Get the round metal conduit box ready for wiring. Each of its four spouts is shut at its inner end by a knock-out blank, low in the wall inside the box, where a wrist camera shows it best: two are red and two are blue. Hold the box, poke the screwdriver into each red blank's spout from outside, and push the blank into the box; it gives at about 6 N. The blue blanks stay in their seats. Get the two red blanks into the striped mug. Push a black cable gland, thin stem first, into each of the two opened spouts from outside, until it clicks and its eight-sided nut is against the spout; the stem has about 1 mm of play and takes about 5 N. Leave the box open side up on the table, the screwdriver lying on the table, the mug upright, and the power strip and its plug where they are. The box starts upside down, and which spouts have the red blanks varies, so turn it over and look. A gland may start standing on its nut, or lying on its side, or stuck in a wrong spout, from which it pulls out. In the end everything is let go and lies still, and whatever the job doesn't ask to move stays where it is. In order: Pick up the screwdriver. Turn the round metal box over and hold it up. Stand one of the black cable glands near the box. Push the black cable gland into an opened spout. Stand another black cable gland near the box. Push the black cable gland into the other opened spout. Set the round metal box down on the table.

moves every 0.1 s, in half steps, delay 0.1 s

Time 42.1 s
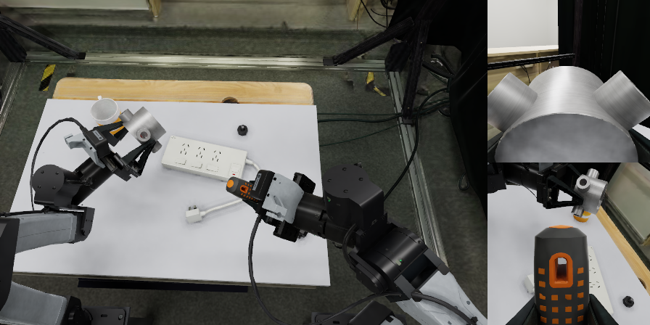C564 R504637303421543544535473590029 L446653344569484570571497429072

R521552530477522492490 L437510534504472503490
R523554532477522492490 L435510535506472503490
R526562537473526489490 L419516543504468503490
R523552530477522490490 L433508537504472503490
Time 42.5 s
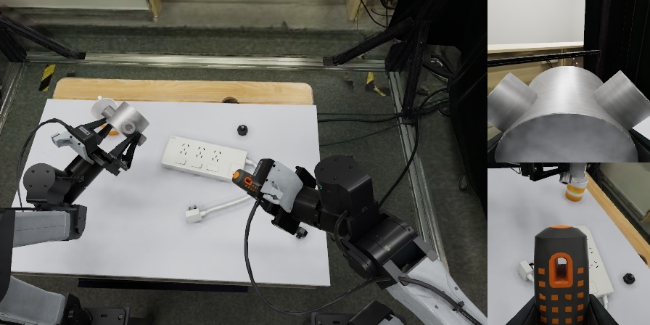C564 R507643309428551547543479588029 L436656349559487580580497440072

R523550528477522492490 L433496535508472503490
R523546530477524492490 L431492537511472504490
R528550537475528492490 L417498544510468504490
R522538528481522493490 L430496539510472504490
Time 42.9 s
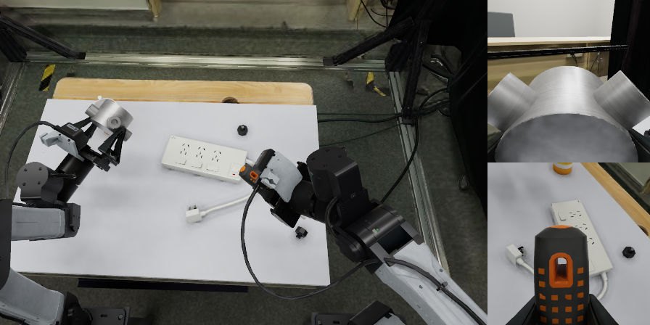C564 R510651314436560548551486585029 L425660354547490588588495453072

R525536531481524493490 L431490537510474504490
R528540537479528492490 L429488536511472506490
R530542540477528492490 L428492538511474506490
R535554543473532489490 L436496531509476506490
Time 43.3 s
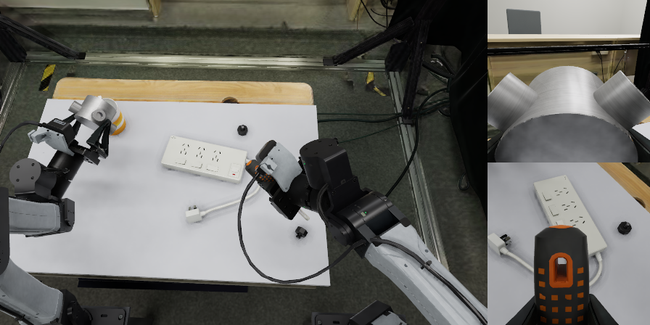C564 R513658319445568548560491580029 L414663358534491594594496466072

R539560543471536489490 L449492526509480506490
R533546534477530492490 L466484519511486506490
R535552534475532490490 L479478515511492506490
R536554537473534489490 L488478510511496504490
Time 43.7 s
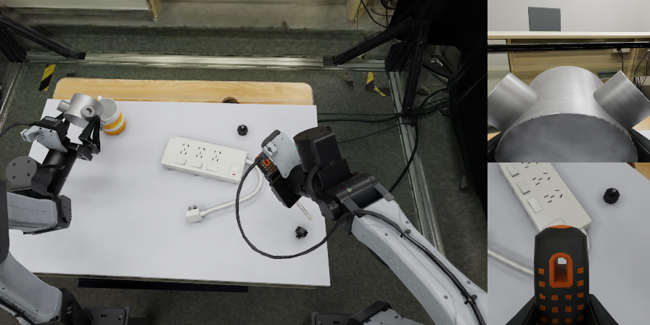C564 R517667326456577546570497571029 L407665361525492597597496475072

R531544532477530490490 L492480509510498504490
R537554533473534489490 L492480509510498504490
R541560532472536487490 L494480509510498504490
R536550529475530490490 L495482507510498504490
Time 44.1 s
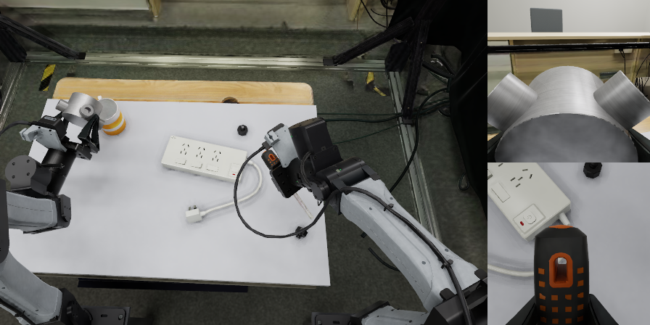C564 R521674331466583543578500562029 L406665361524492597597496476072

R542560528474532487490 L497486504508500503490
R544564526472534487490 L498488502506500503490
R539556523475532490490 L500490500
R541564521474532487490 L502494500
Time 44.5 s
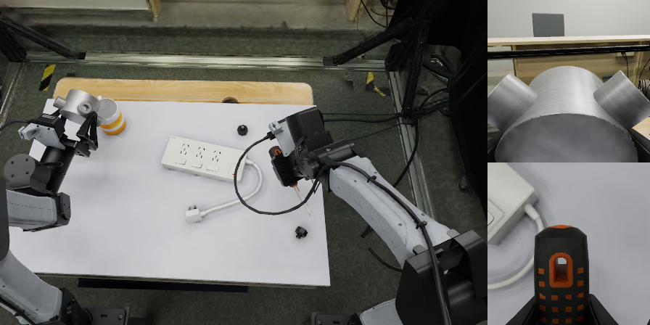C564 R525683338477590537587502549029 L405663363523489597597499476072

R542564515474532487490 L502496498
R536556514476528488490
R535556508479526490490
R531550499481522491490
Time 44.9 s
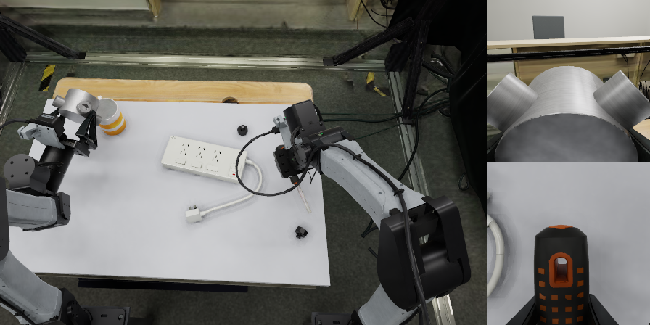C564 R529691343485594531592502538029 L405663363523489597597499477072

R527546499483518491490
R525540498485516491490
R519528493489512494490
R520524491489510494490
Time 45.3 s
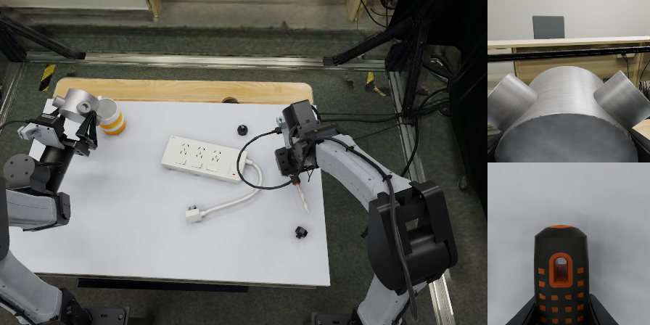C564 R532698345490596526595502530029 L405663363523489597597499477072

R516524491491508494490
R516530491491508494490
R518532491491508494490
R516528491491508494490
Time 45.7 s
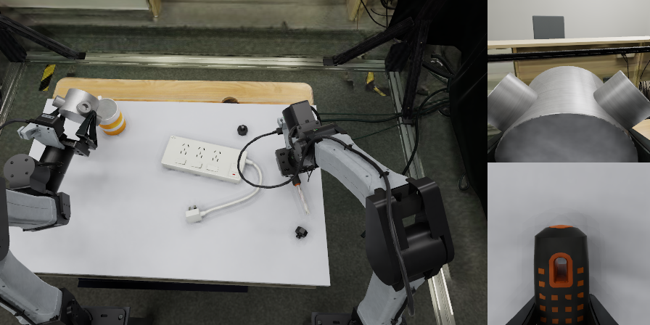C564 R532699345491596525596501529029 L405663363523489597597499477072

R516528491491506494490
R514528488492506497490
R514522488492506497490
R514518488492506497490
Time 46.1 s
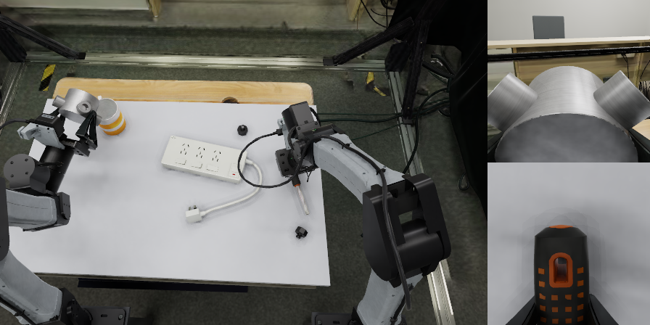C564 R533702346492597524596501528029 L405663363523489597597499477072

R513520484490504496490
R513520482490504496490
R513520482490504496490
R511518484492504497490
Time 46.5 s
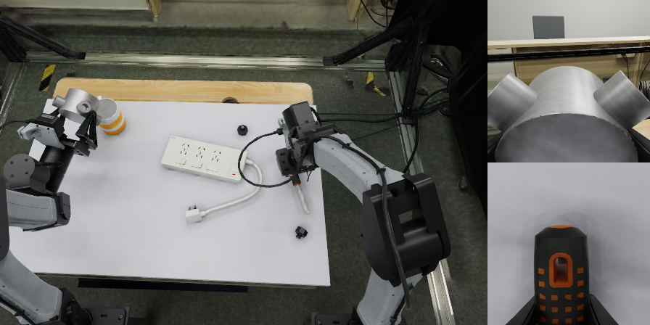C564 R533702346492597525596501527029 L405663363523489597597499477072

R509514483492504497490
R509512483494502497490
R506510487494500497490
R504506490
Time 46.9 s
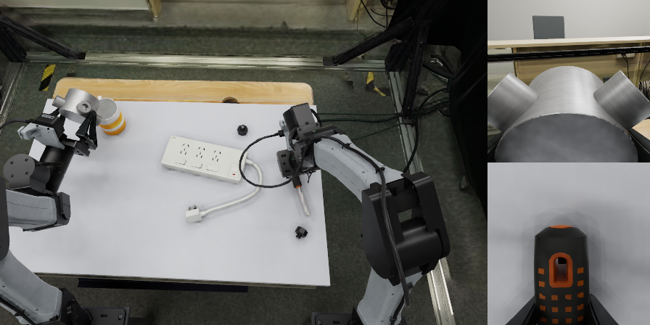C564 R534703345493597523597501526029 L405663363523489597597499477072

R503502494
R503502494
R503502496
R503502496
R503502496
hold
R503502496
R503502496
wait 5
R500502498498500498527 L500506500
R500502498498500498527 L500508502496500501490
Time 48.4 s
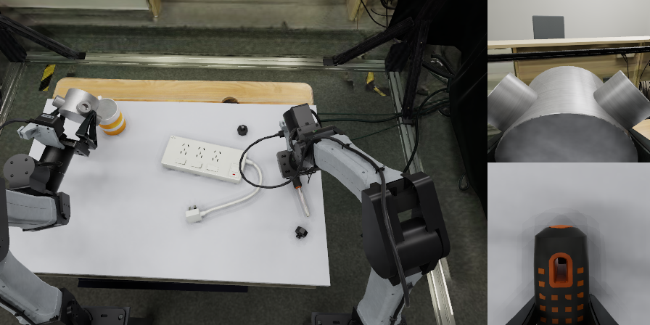C564 R534703345493597523597501526033 L405662362523489597597499477072

R500502500500500500519 L502516502489500502490
R495498507 L501524504483500503490
R492484509506500503500 L501532506479500504490
R493472507506500503500 L503538509474500508490
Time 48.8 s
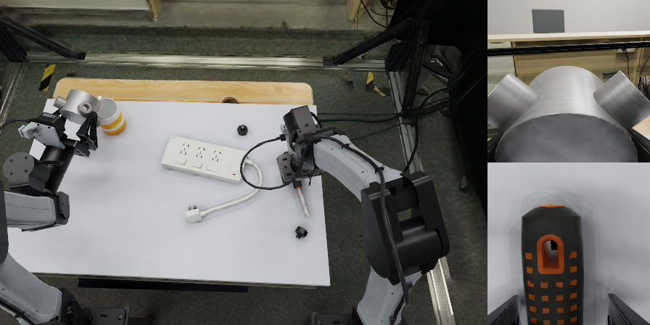C564 R535705343496598519597499525055 L405664363523492597597499477072

R495454495506506503500 L502540511470500507490
R496436485506510503500 L504536513468500509490
R498420467508522503500 L502522514470500509490
R500412453507532505500 L502516514470500509490
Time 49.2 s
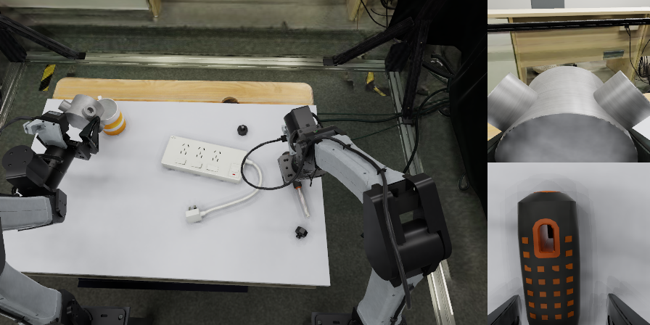C564 R536704341496598518597499524055 L405669363523506597597498477072

R500428431505542505505 L502512514470500509490
R498452416500550502505 L504514515468500509490
R499472411498558502500 L506514513466500508490
R501478413498562502500 L506514513466500508490
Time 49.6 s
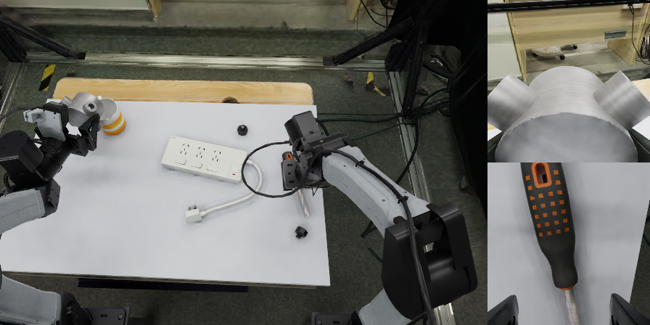C564 R537694330500598519600499506059 L405669364523521595597499477072

R503478413502564502500 L506512511466500508490
R505476416504566503500 L504512511466500508490
R504480417504566503500 L505510509466500508490
R504486419504566503500 L507508509466500508490
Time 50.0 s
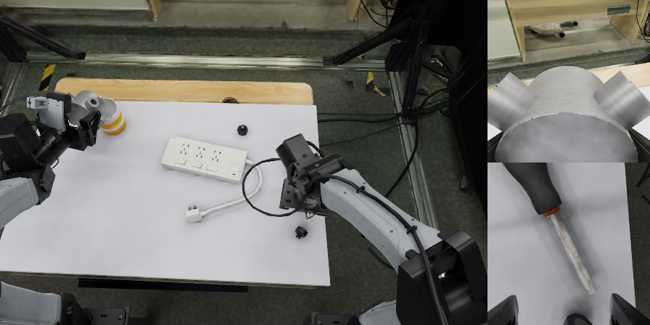C564 R537693315506599515598498479060 L405669366522535591597499477072

R502494431504560503500 L507506507466500508490
R500498441504554503500 L507504507466500508490
R499496461506544503500 L507506507466500510490
R499494473506534503500 L505510505466500510490
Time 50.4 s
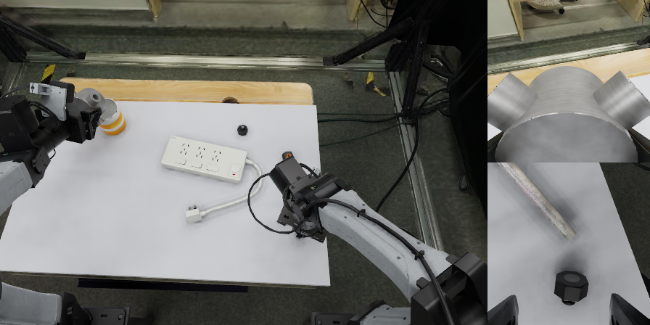C564 R537694304510599511589497455060 L406668368521548585597499477072

R498490487506524503500 L507520505464500510490
R499488494506516503500 L505530505460500507490
R498486498506510501500 L505540505458500507490
R498486498506506501500 L506544503456500507490
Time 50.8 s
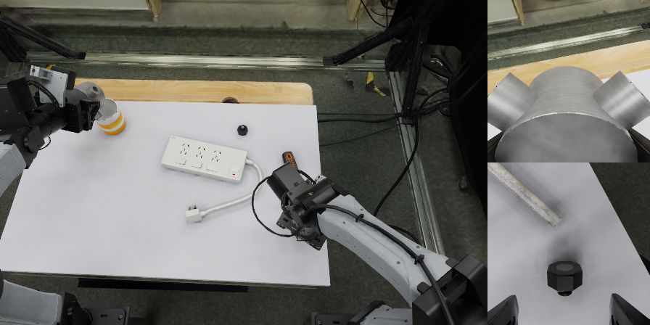C564 R537694302510599510584497446060 L406664370518559579597501477072

R498486498506504501500 L506542501456500507490
R500486500506502501500 L508538501458502509490
R500488500 L508536501458502509490
R502494500 L508538499458502509490
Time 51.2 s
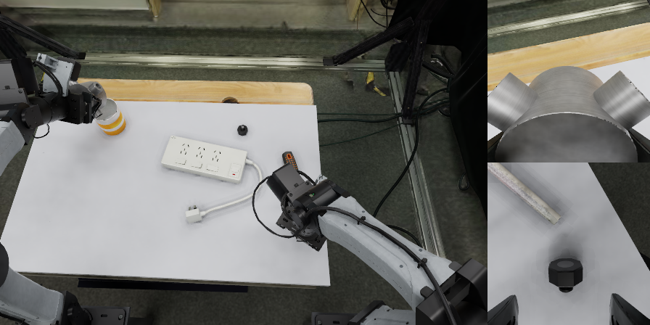C564 R537693301510599511583498444060 L406665372516569570597500478072

L508540499456500507490
L507544495456500507490
L507544495456500509490
L508544491454502508490
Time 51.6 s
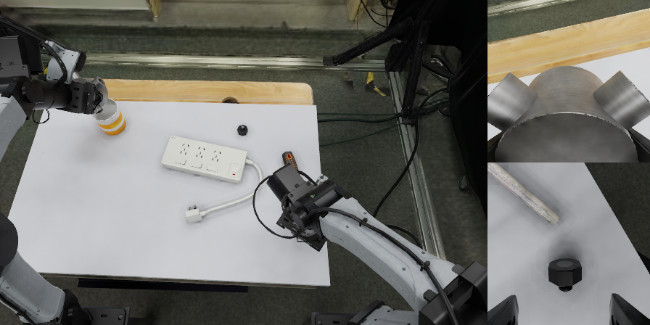C564 R537693301510599513583499444060 L407665375513580559597500478072

L510544492454502508490
L508544489454502508490
L509548483452500508490
L507550481452500508490
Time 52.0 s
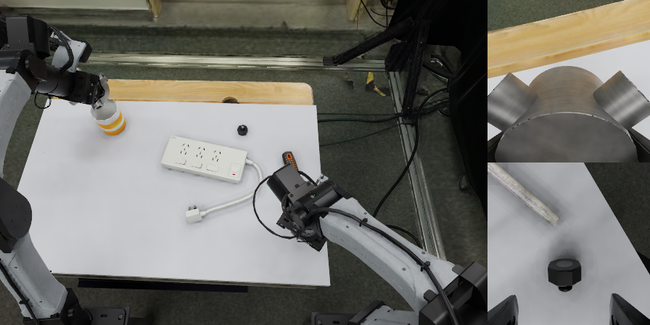C564 R537693301510599513583499444060 L407665378510587548597501477072

L508550477452500508490
L509550473452500508490
L507550469456500507490
L507548463461500505490
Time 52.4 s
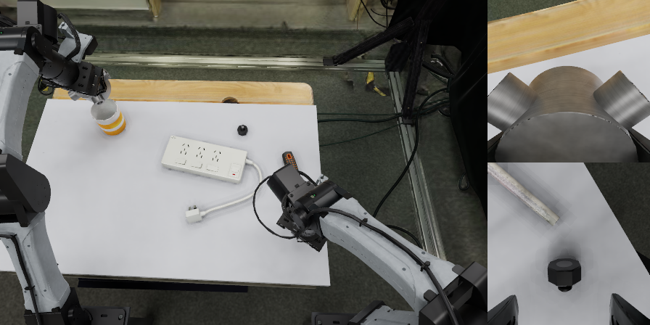C564 R537693301510599513583498444060 L407665382507592538597502477072

L506548456465500502490
L505544460471500503490
L506538467475500502490
L505532472479500502490
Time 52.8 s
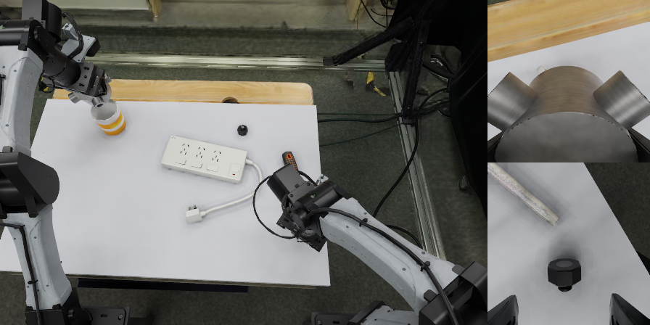C564 R537693301510599513583498444060 L408666379506595531597501477072

L503522470484502501490
L500512464488500500490
L493506444490500500490
L486488429
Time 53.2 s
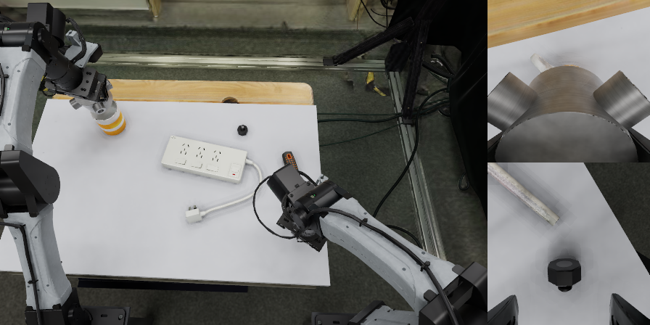C564 R537693301510599513583498444060 L408671376506597524597499477072

L484462428506502499490
L478450439514502500490
L478460452514500498490
L487478469509500497490
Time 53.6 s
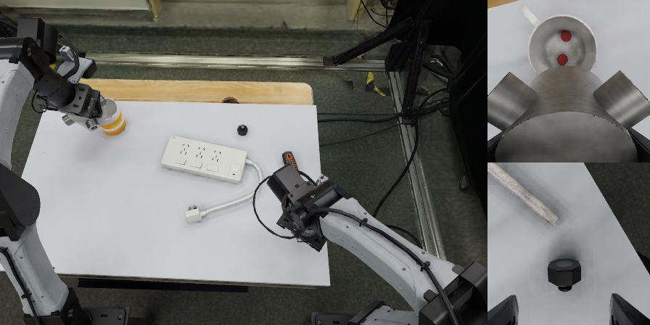C564 R537693301510599513583498444060 L406668364506597523597500477072

L494494475
L498500475503504496490
L497498469
L495488469
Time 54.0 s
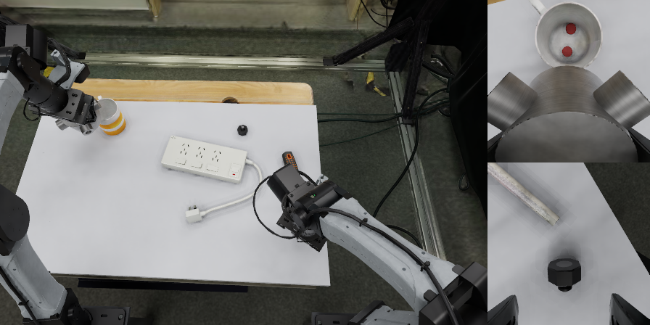C564 R537693301510599513583498444060 L404668361506596526597501477072

L497482473
L499484480
L500490478
L500494476
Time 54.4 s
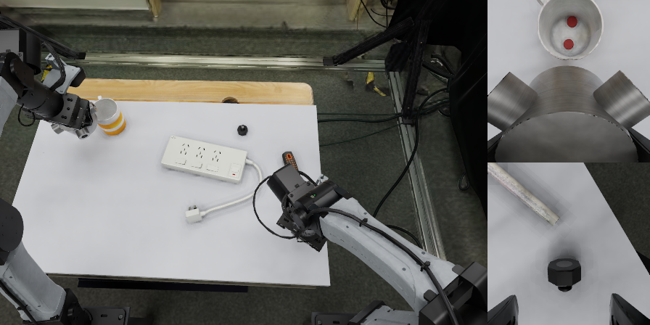C564 R537693301510599513583498444060 L403667358505596527597501477072

L499496473
L500494476
L503490484
L504492487
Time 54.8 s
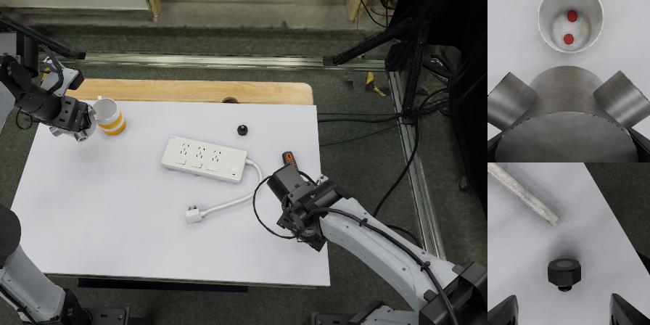C564 R537693301510599513583498444060 L402667356505596527597501476072

L504494487
L504494487
L504494489
L502496490
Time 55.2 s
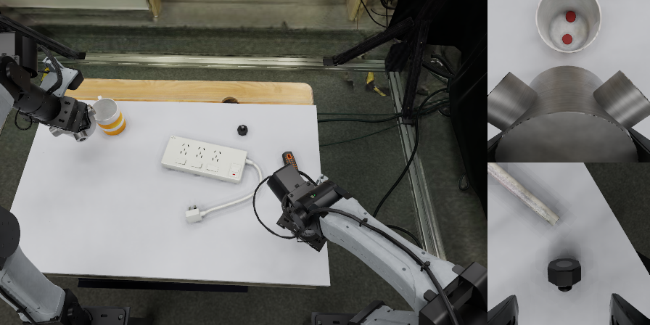C564 R537693301510599513583498444060 L403666356506596528597501476072

L501500492
L501504492
L501504494
L501504496
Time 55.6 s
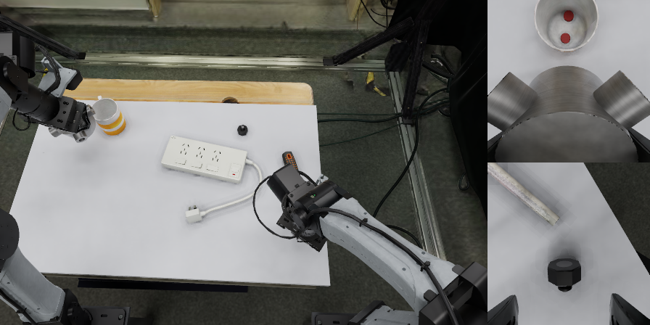C564 R537693301510599513583498444060 L403666355507596528597500476072

hold
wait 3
R500506500
R500512500
R502526502500500500492
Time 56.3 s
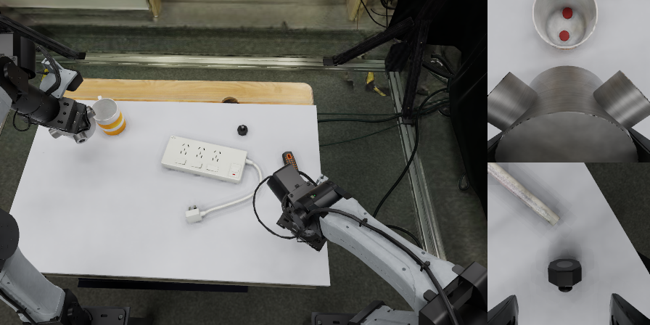C564 R537693301510599513583499444060 L403666355507596527597499476072

R501534504500500500492
R499534504500500500495
R497532506
R497530508
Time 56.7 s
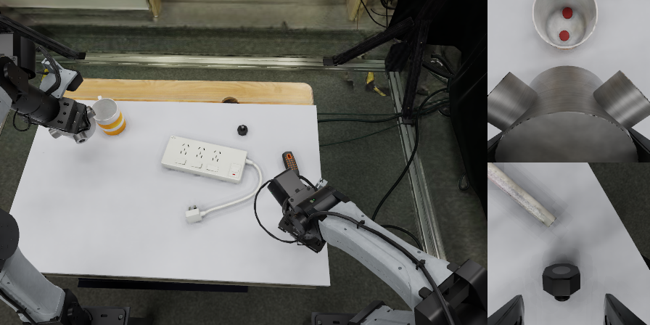C564 R537697301510599513583499444052 L403666355507596527597499476072

R499530506
R499528506
R501526504
R501526504
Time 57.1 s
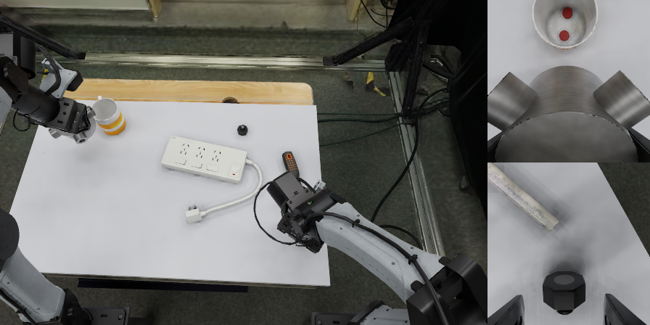C564 R537700301509599514583500445052 L403666355507596527597499476072

R504528503
R504522503
R502516502
R502510502
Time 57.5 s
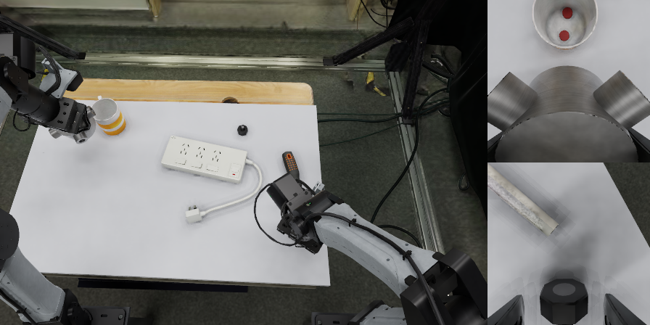C564 R537702302509599514583500445052 L403666355507596527597499476072

R502510502
R502510500
R502510500
R502508500
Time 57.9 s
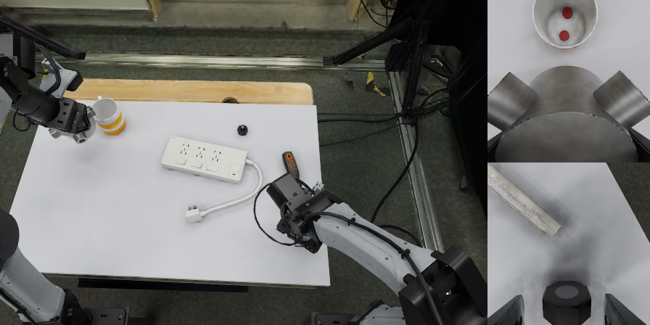C564 R537703302509599514583500445052 L403666355507596527597499476072

hold
hold
hold
hold
R500500500500498500463
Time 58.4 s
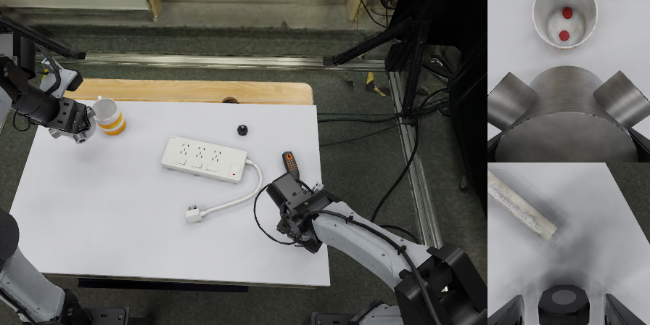C564 R537704302510599513583499445052 L403666355507596527597499476072

R500498500500498500463
R500498502500498500480
R500498500500500500488
R500498500500500500488
